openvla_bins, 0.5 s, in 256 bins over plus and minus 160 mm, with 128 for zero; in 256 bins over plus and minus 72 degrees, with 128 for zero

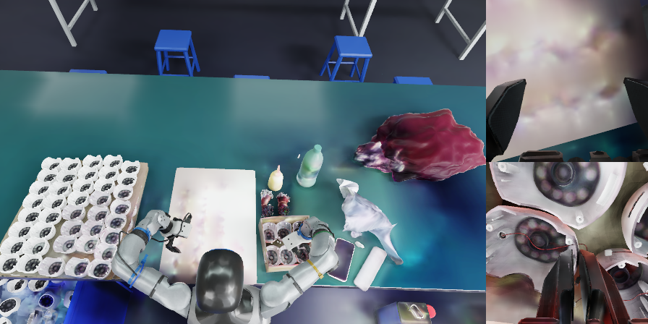R 227 332 1163, -10 63 77, -43 -73 54, 4. L -226 299 1104, 42 64 64, -25 76 -60, 81. Camera 1180, 2 -57 -82

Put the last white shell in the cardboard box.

128 128 129 127 128 128 61 128 128 128 128 128 128 255
